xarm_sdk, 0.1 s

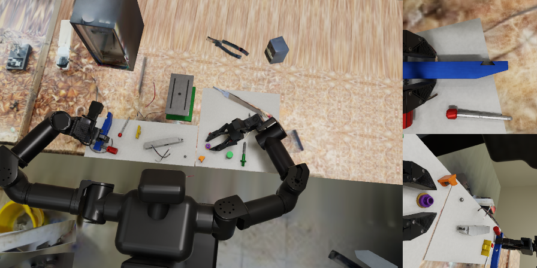R 340 -145 28, -43 79 -44, 87 48 1, 39. L 307 367 18, 9 0 -100, -18 -98 -2, 41. Camera -20 -146 1445, 28 3 -96, 13 -99 0
right.set_servo_cartesian([339.9, -144.7, 28.2, 179.2, -64.1, 119.7])
right.set_gripper_position(322)
left.set_servo_cartesian([307.1, 367.3, 18.0, -178.9, -4.8, -10.3])
left.set_gripper_position(336)

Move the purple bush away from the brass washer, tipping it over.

right.set_servo_cartesian([337.5, -141.4, 26.3, 179.4, -64.1, 119.5])
right.set_gripper_position(318)
left.set_servo_cartesian([307.1, 367.3, 18.0, -178.9, -4.9, -10.3])
left.set_gripper_position(345)
